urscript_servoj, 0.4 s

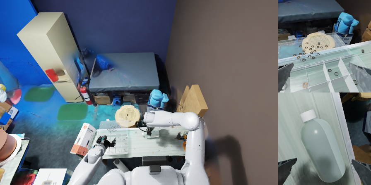R joints 20 -77 -44 -91 97 55 7, 418 -45 111, 9 -8 -99, 95 -30 11, 82. L joints 163 -29 -131 -132 -65 18 5, 348 296 147, 77 -23 -60, -27 -96 3, 83. Camera -84 77 1257, 63 -2 -78, -4 -100 0
servoj([0.3407, -1.3425, -0.7612, -1.5874, 1.6885, 0.9620, 0.1256]) # right
rq_move(2) # right
servoj([2.8386, -0.5014, -2.2795, -2.3024, -1.1341, 0.3142, 0.0928]) # left
rq_move(0) # left

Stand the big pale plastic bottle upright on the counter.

servoj([0.3882, -1.4746, -0.8782, -1.5291, 1.6399, 0.8804, 0.2753]) # right
